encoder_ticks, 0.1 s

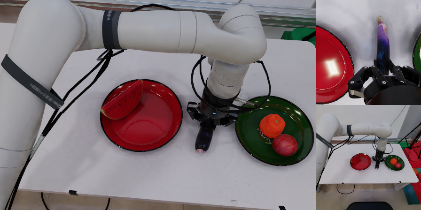R joints -137 -89 -32 -65 -50 -82 73, 571 -81 31, 3 2 -100, 37 -93 0, 35. Camera 178 -181 801, 41 29 -87, 58 -82 0
488,1033,1686,1311,1480,1116,2877,35

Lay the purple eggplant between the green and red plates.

483,1034,1683,1305,1477,1125,2886,62
